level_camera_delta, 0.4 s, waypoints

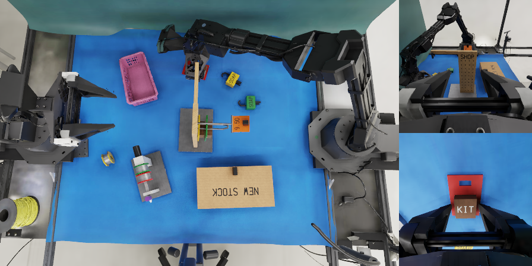R 3 752 368, 2 100 0, 27 0 96, 50. L -190 479 140, 100 6 0, 0 -1 -100, 58. Camera 771, 1 98 19, 100 -1 0

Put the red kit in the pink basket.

R525444488502496507499 L522507507502498513490
